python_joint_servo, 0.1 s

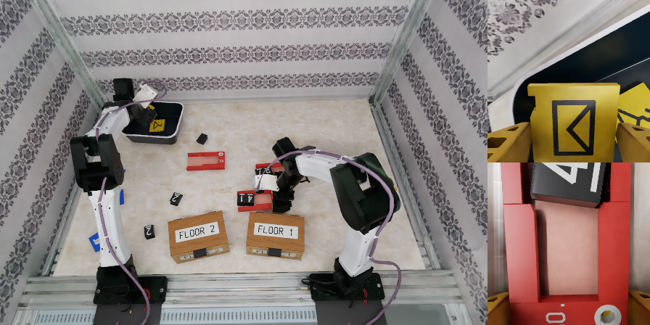R joints 25 104 60 -39 -19 -67, 279 -119 16, -2 34 -94, 100 6 0, 70. L joints 5 137 115 -24 1 39, 627 360 88, 70 6 -71, -38 -82 -43, 55. Camera -167 -41 893, 56 2 -83, -1 -100 -3
right.servo_j([0.433, 1.813, 1.046, -0.677, -0.334, -1.168])
right.gripper.move(0.070)
left.servo_j([0.082, 2.385, 2.006, -0.413, 0.023, 0.674])
left.gripper.move(0.055)

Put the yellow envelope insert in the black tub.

right.gripper.move(0.061)
left.servo_j([0.087, 2.403, 1.994, -0.329, 0.022, 0.667])
left.gripper.move(0.049)
